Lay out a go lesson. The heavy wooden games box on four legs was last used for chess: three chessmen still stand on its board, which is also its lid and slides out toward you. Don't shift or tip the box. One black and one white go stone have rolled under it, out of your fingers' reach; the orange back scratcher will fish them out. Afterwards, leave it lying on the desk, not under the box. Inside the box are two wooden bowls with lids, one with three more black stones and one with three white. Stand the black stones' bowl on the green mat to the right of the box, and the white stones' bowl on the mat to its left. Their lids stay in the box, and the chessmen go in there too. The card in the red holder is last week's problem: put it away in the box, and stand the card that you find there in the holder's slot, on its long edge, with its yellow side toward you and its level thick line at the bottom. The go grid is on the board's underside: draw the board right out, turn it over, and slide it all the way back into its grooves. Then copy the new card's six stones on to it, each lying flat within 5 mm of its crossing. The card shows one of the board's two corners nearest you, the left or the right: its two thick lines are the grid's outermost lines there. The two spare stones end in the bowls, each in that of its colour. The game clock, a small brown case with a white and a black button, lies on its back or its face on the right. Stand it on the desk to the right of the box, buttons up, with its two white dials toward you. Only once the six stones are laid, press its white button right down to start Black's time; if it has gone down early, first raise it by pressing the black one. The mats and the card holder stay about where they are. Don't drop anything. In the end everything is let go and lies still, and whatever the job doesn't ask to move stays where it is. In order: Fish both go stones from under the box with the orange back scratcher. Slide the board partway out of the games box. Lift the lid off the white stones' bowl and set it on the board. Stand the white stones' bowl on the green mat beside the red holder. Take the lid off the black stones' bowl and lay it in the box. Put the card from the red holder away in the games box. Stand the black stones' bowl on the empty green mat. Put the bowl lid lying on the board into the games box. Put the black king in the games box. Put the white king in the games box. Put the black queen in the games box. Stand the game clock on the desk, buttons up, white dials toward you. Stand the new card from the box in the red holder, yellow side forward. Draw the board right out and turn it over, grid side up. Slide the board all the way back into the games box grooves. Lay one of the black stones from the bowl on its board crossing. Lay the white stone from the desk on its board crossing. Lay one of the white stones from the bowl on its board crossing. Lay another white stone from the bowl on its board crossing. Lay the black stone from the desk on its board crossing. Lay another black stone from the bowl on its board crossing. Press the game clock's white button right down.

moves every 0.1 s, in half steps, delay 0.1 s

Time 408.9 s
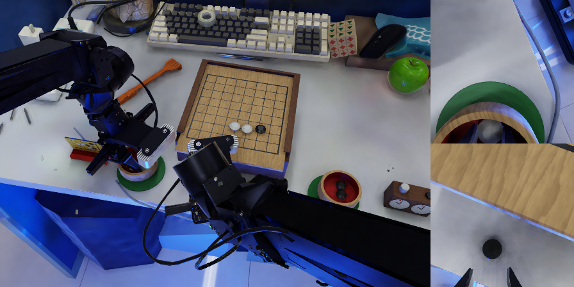C554 R497645328490582556598500518023 L464647343534591478446500416018

R496528519 L498426498
R496526517 L498436496
R498516514 L497460494
R494510515 L497482494
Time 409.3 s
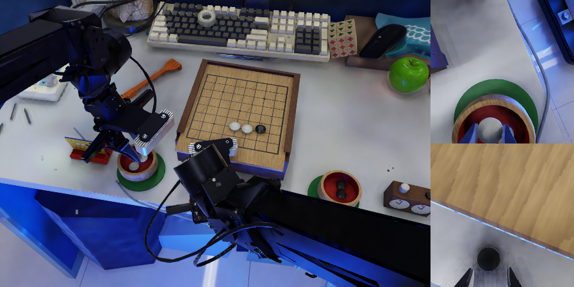C554 R497649330491582556599499517023 L464638343534591478446500416018

R493510511 L498488498
R495510507 L498488498
R494504503 L498488498
R494500503 L496488501
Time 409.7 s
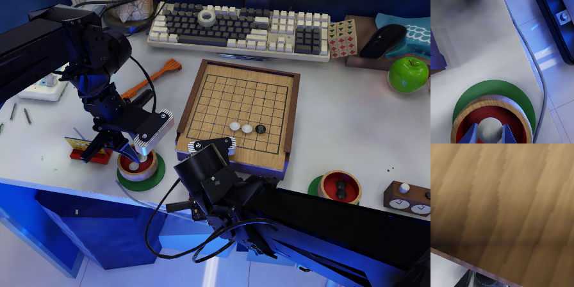C554 R496651332491582557599499517023 L464638343534591478446500416018

R496502501 L498488500
R496508501 L498492500
R496508501 L498496502
R498506498
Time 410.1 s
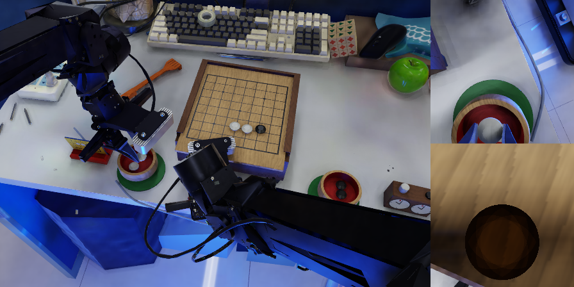C554 R496652332491582557599500517023 L464637343534591478446500416018

R498504496
R499504496
R499504496498498500477
R498504496498498500477
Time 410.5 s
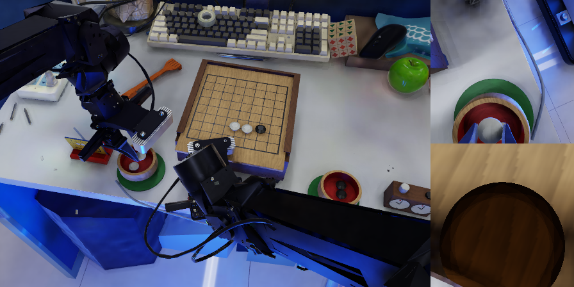C554 R496652332490581557599500517018 L464637343534591478446500416018

R498504496498500500483
R499504496498500500483
R500504498498500500483
R500504498
R500504498
R501492496
R501480492
R502462488
R505448489
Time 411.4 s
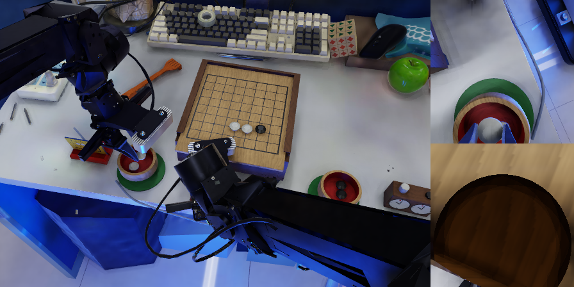C554 R497651331491583555598499518018 L464637343534591478446500416018

R501444494
R500460498
R502468498
R502466500
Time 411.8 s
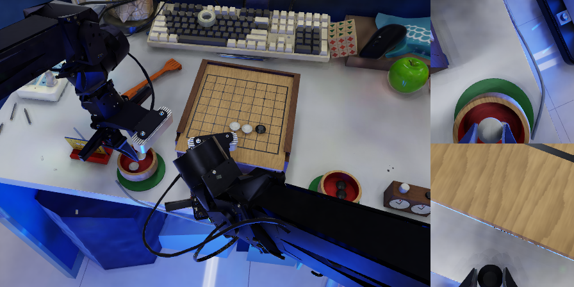C554 R497645329490583555598500518018 L464637343534591478446500416018

R500462500
R500466502506502501490
R500468502
R502468502
